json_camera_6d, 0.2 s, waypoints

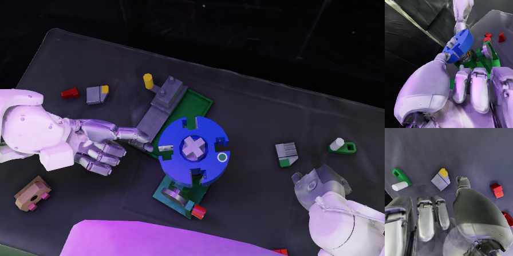R 285 161 743, 45 29 85, 16 90 -39, 78, tips -56 -49 202, -55 -139 203, -21 -75 99, -2 -79 92, 15 -87 82. L -92 36 644, 96 25 -11, 0 38 92, 44, tips -50 71 199, -49 125 200, -20 75 102, 0 77 96, 19 83 84. Camera 796, 0 -40 -92
{"right": {"position": [0.285, 0.161, 0.743], "rotation": [0.879, -0.313, -0.361, 0.161, 0.905, -0.394], "gripper": 0.078, "thumb": [-0.056, -0.049, 0.202], "index": [-0.055, -0.139, 0.203], "middle": [-0.021, -0.075, 0.099], "ring": [-0.002, -0.079, 0.092], "little": [0.015, -0.087, 0.082]}, "left": {"position": [-0.092, 0.036, 0.644], "rotation": [-0.270, 0.890, -0.368, 0.004, 0.383, 0.924], "gripper": 0.044, "thumb": [-0.050, 0.071, 0.199], "index": [-0.049, 0.125, 0.200], "middle": [-0.020, 0.075, 0.102], "ring": [0.000, 0.077, 0.096], "little": [0.019, 0.083, 0.084]}}

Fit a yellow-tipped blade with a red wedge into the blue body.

{"right": {"position": [0.293, 0.159, 0.747], "rotation": [0.869, -0.324, -0.373, 0.168, 0.904, -0.392], "gripper": 0.080, "thumb": [-0.056, -0.049, 0.202], "index": [-0.055, -0.139, 0.203], "middle": [-0.021, -0.075, 0.099], "ring": [-0.002, -0.079, 0.093], "little": [0.015, -0.087, 0.082]}, "left": {"position": [-0.092, 0.035, 0.644], "rotation": [-0.275, 0.888, -0.370, 0.003, 0.386, 0.923], "gripper": 0.046, "thumb": [-0.050, 0.072, 0.199], "index": [-0.048, 0.123, 0.200], "middle": [-0.020, 0.075, 0.102], "ring": [0.000, 0.077, 0.095], "little": [0.019, 0.083, 0.084]}}
